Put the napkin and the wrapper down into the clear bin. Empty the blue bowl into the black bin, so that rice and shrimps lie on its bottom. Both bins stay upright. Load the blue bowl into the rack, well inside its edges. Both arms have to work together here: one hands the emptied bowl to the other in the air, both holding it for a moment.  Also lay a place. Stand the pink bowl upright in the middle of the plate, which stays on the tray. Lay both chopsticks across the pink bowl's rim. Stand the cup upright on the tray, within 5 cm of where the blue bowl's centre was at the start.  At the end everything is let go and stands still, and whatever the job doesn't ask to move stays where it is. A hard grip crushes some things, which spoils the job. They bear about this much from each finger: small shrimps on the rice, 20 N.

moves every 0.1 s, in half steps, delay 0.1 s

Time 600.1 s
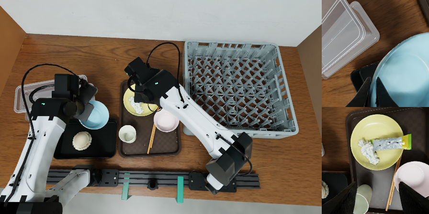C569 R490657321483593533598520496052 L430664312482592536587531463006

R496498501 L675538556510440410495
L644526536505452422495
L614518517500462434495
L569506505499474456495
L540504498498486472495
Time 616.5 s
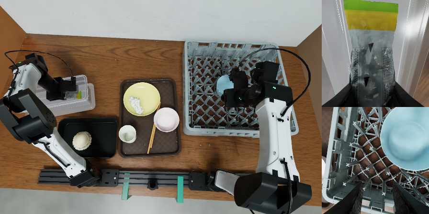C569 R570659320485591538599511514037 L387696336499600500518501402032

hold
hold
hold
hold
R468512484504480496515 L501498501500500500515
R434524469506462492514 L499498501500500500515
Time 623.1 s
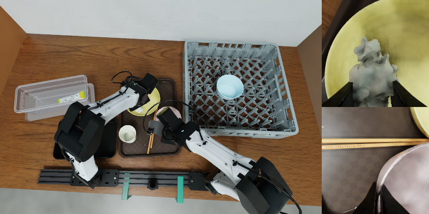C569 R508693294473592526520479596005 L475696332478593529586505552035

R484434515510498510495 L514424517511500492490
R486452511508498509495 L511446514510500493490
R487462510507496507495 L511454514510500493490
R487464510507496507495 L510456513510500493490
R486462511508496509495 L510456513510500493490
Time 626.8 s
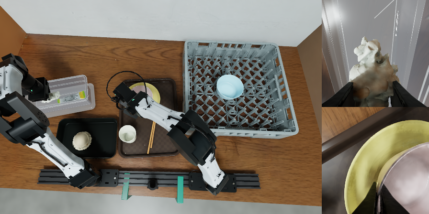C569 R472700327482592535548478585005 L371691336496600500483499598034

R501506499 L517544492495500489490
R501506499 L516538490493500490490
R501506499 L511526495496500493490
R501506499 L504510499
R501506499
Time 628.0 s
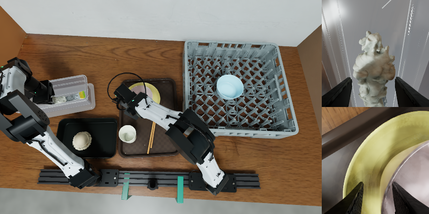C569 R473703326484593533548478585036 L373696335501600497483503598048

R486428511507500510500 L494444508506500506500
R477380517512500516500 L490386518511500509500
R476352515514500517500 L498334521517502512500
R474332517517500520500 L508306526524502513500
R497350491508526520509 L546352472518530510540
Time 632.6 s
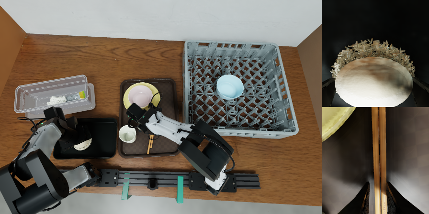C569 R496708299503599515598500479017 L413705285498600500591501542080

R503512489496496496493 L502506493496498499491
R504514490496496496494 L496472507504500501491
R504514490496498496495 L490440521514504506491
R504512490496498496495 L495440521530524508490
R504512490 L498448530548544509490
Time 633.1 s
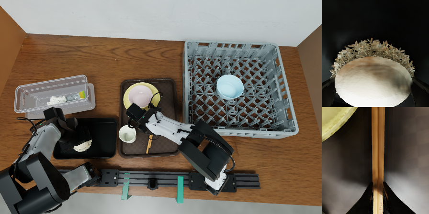C569 R495708299503599515598500480011 L413703284498600500591502541075

R501488496500498500490 L511464526556564509500
R500464500501498504490 L522478520556576507500
R500500500500500500490 L500500500500500500500
R500500500 L500500500500500500500
L493496504501492501500
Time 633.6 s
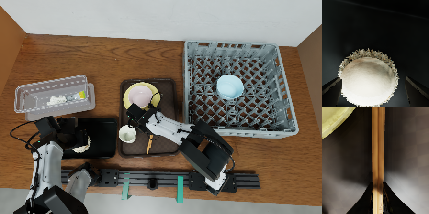C569 R496708299504599515598499481011 L414700285496597522598500520069

L490482510511500506500
L493488507508500503500
L494490506
L496490504
L497490506506502503500
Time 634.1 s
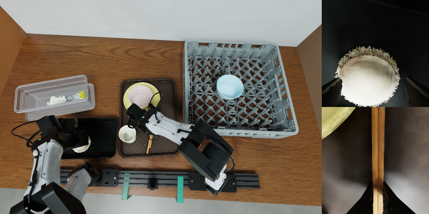C569 R496708299504599515598499481011 L413699285494597522597501523069

L497494506
L500496503
hold
hold
hold
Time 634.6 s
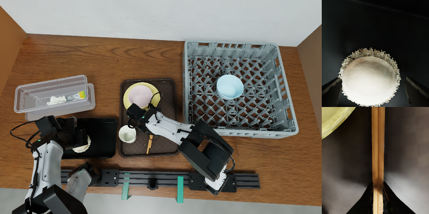C569 R496708299504599515598499481011 L413699285493597524598502522069

hold
R514482497 L496488501492488494526
R525466498504500504490 L491476503480478491526
R535446496504500504490 L487468496469466488512
R540422501506500506490 L483464491462456490500
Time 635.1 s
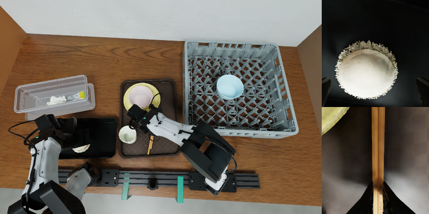C569 R497707298504599514598499482011 L413698284498599515596498526094

R521394516508500509490 L486478488470460495500
R505378528513502513490 L485490496480468503500
R490402535514502514490 L489492500490480507500
R482426539515504516490 L490492504494488506500
R490448530513504513490 L490490507497494506500
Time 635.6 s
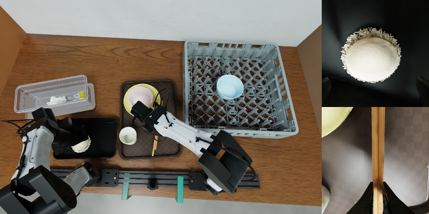C569 R501695296503599514599499483011 L413695281502600500590498544094

R494456525510504510490 L490490507497496506500
R495456527510504510490 L490490507497498506500
R495456527510504510490 L490490507497498506500
R493460524511504509490 L493494504
R494474514508502506490 L496498501
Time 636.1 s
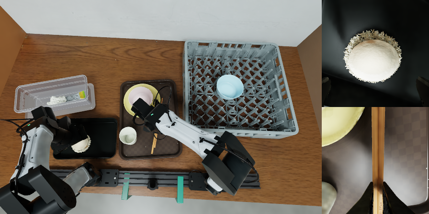C569 R501692298500599516598503482011 L412694282501600500589500546094

R498490507
R503498503
R503500503
R503500503
R503498503
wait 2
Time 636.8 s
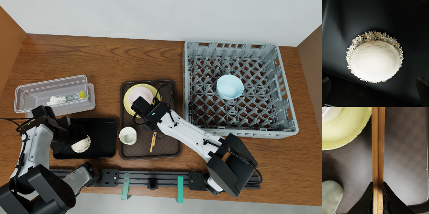C569 R500690299498598518598505482011 L411694282500600499589501546094

hold
hold
hold
R483488525496500496490 L507526493497500497500
R465476550492500491490 L513552485494500497500
R435476594490500493490 L516566482493500496500
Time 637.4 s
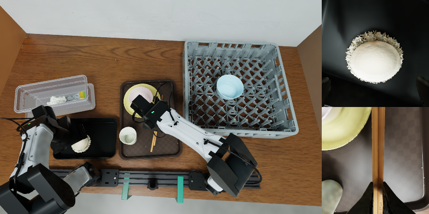C569 R500686301500598517598503481011 L411695283500600499589501546094

R422490612489498491490 L519568473492500494500
R416526620489496491490 L513552482496498496500
R415554619490496493490 L509542486
R438588583490496493490 L504532493499498499500
R460606550492496494490 L501530499500498500500
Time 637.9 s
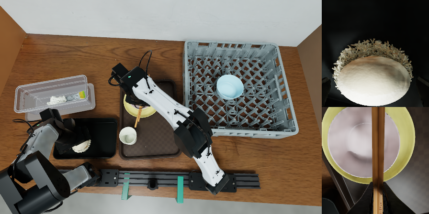C569 R483683326504599514598499480011 L411704283500600498589501546094

R481574518494496497490 L504522493
R487540507499496501490 L509518486
R491522503 L512516483
R497524497 L512516483
R502524493494496497490 L512516483497500497484
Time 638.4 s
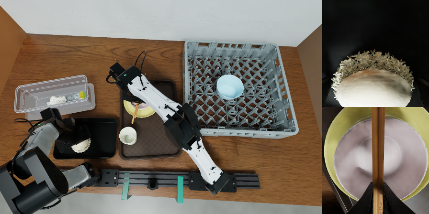C569 R479691331504599514598499480011 L411706284499600500589501546094

R502524493494498497490 L509510486497500497484
R502524493493498498490 L509506486497500497492
R502524493493498498490 L510506487
R502524493494498497490 L510506487
R502522493494498497490 L510506487
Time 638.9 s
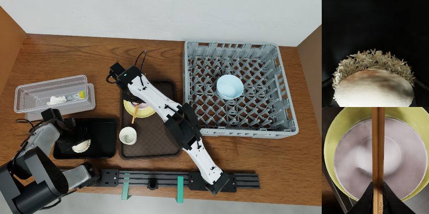C569 R479691331504599514598498481011 L411706284498600499589502546082

R500522492493498498490 L510506487499500496507
R499520493 L510506487
R500516494 L509506489
R500510497 L507506490
R500504497 L507506490
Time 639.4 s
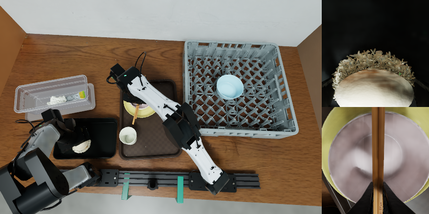C569 R479693331505599512598497482011 L411706284498600499589502546082

R500504497 L507506490
R501504499 L506506492
R501504499 L507506493
L507506493
R501504499 L507506493
L507506493
L507506493
L506506492
L506506492
R500502500500500500535 L503500497497500497514
R500502500500500500535 L501496501497500497513
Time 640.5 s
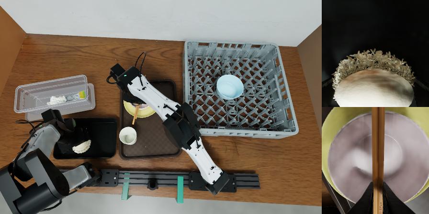C569 R480693330505599512598497482017 L411706283498600500589502546085

R500500500501500499522 L499490504497500497508
R500500500500500500500 L500500500500500500500
R500500500 L500500500
hold
hold
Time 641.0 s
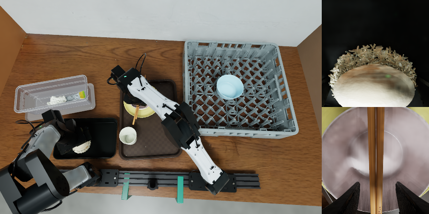C569 R480696329506599509598495482045 L412706282499600498589502546094

R497494503
R497492503
R497492503
R497492503
R497492503
R493458504 L499500501499500499489
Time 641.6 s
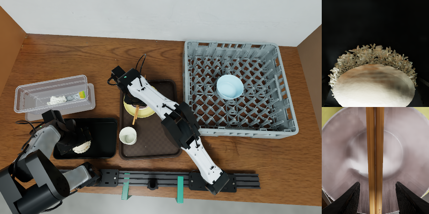C569 R480697329506599509598495482045 L412706282499600499589502546094

R487424504504500504500 L499500501499500499489
R506406483506500506500 L499500501499500499489
R529412455503500503500 L500500503500500500494
R558420422 L500500503500500500495
R568412412
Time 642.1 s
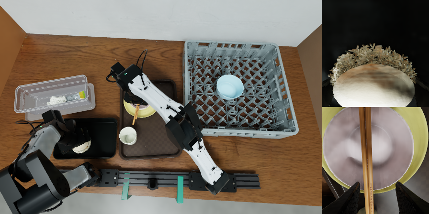C569 R486686323508599507598493482045 L412706282499600499589502546083

R573414409506500506500
R572422411506500506500 L499500501499500499507
R558440424504500504500
R542454440504500504500
R520472464
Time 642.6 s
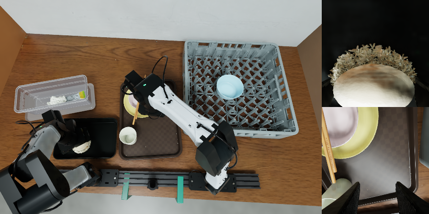C569 R500673308507599508598494482045 L412706282499600499589502546082

R505482479
R497486489
R496488490
R495488489
R496488490
R497486491
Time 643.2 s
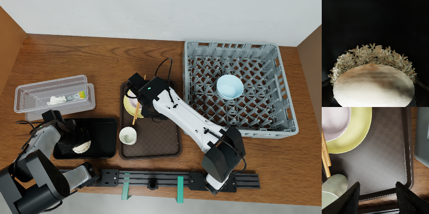C569 R502672305507599508598495482045 L412706282499600499589502546082

R497488494
R499494496
hold
hold
hold
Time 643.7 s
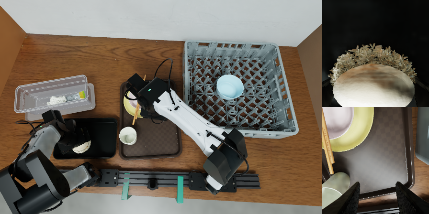C569 R501670305506599510598496482045 L412706282499600499589502546082

L491476514506500503500
L483452528511500506500
L484438532518508507500
L480426545528514512500
L491444539537532512500
L502464528542546509500
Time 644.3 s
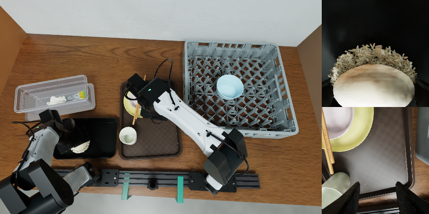C569 R501670305506599510598496482045 L412701283497600503590501543082

L510474524547556508500
L514478526547562508500
L512474536551566509500
L514472537552568511500
L514472537554570509500
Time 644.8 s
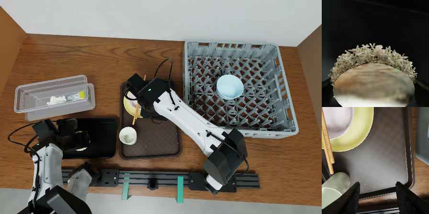C569 R501670305506599510598496482045 L414699284498595530599498514082

L516470537555570511500
L519474534557566504500
L522476531558560497500
L515470536561556494500
L509464538565552495500
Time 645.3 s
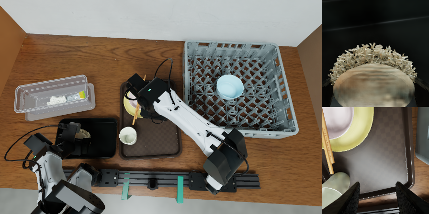C569 R501670305506599510598496482045 L416699286514584553598496481082

L501458541569550497500
L492454541572546500500
L497456537569540500500
L502460528565534501500
L494464525552524508500
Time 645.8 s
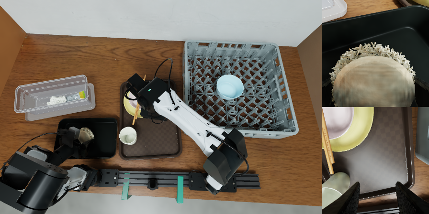C569 R501670305506599510598496482045 L420699288541560568589489456083

L480468525538514516500
L470470524528506520500
L470474521521500513500
L470476518517498512500
L471476517514498509500
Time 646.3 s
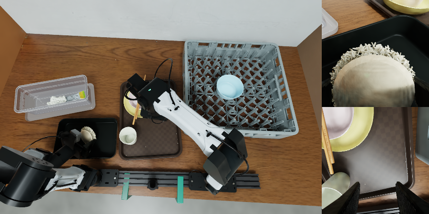C569 R501670305506599510598496482045 L422698289547551572585497448082

L477482514511498506500
L486488508507498504500
L493494504
L496496501
hold
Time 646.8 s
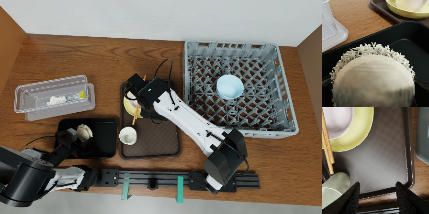C569 R501670305506599510598496482045 L419696291545548576586502448082

hold
hold
hold
hold
L508496503509494492500
L517492506517490483500
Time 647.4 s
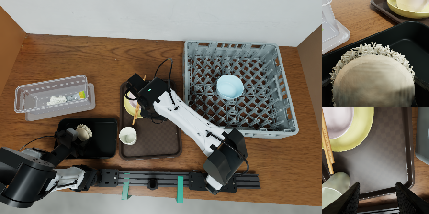C569 R501670305506599510598496482045 L418695291544548576586503449082

L517484512526484478500
L517482514531482475500
L504476518533484479500
L495472521530484479500
L498480513520488483500
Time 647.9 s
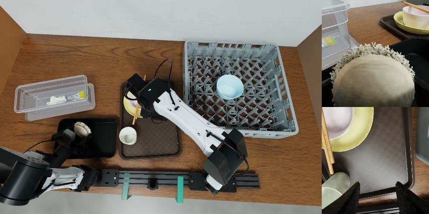C569 R501670305506599510598496482045 L417692294539531587590508457082

L510488504509494480500
L516498499503498483500
L517504497500498489500
L520504495490494496500
L526504492477490502500
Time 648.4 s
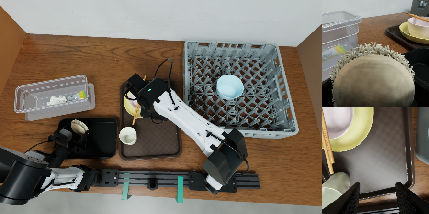C569 R501670305506599510598496482045 L415690296536523590592508462082

L531506489460484505500
L537520486443478502500
L537534481431470498500
L530542479424462496500
L522544479421454499500
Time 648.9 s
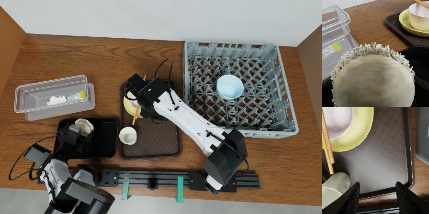C569 R501670305506599510598496482045 L423686295526545586592515464082

L509538480422448503500
L499542479418442507500
L489538480418440513500
L486540480421438519500
L488540481425440523500
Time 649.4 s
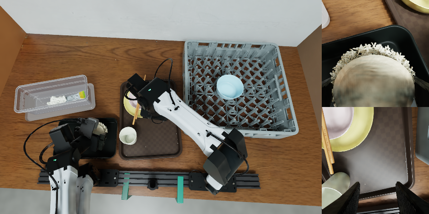C569 R501670305506599510598496482045 L437694290517586548596496473082

L479548484447448526500
L473560484466458525500
L470552490486470520500
L475548488490482515500
L478532488494490514500
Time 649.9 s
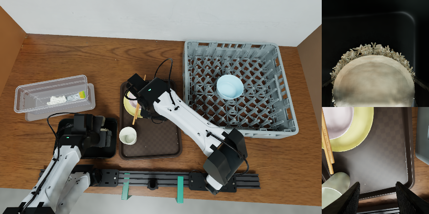C569 R501670305506599510598496482045 L438702288505596526600497493082

L482520490496494513500
L483514491497496511500
L483512494498498513500
L483512494498498513500
L485512493498498513500
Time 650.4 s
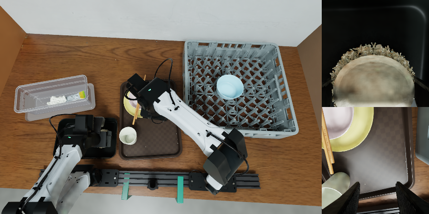C569 R501670305506599510598496482045 L437704287503597525600498495082

L487508493498498510500
L492504497498498507500
L494502500
hold
hold
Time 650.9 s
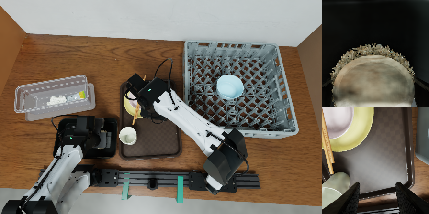C569 R501670305506599510598496482045 L435706287498597524600503496082

hold
hold
L503500500499500499514
L501500499499500499513
L501500501500500500507
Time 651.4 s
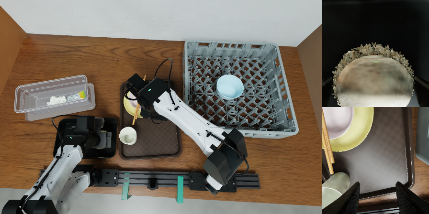C569 R501670305506599510598496482045 L435706287498597524600503496091

hold
L501456513507502499500
L500412525516500499500
L501400533510484493500
L499412534502468487500
